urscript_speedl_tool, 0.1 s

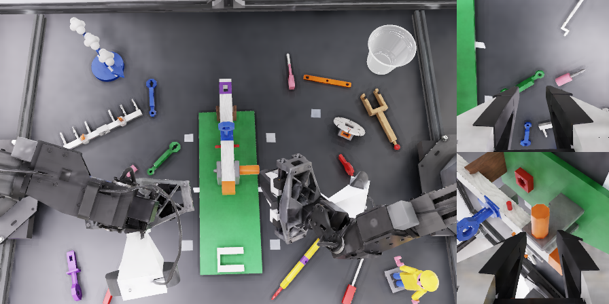R 55 713 158, -49 62 62, 2 71 -70, 24. L -137 651 111, -3 99 16, -98 0 -18, 22. Camera 800, -1 96 29, 100 1 0

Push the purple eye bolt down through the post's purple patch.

speedl(in_tool([0.000, 0.000, 0.000, 0.00, 0.00, 0.00]), a=5) # right
rq_move(151) # right
speedl(in_tool([0.092, 0.114, 0.030, -0.01, -0.13, -0.10]), a=5) # left
rq_move(165) # left
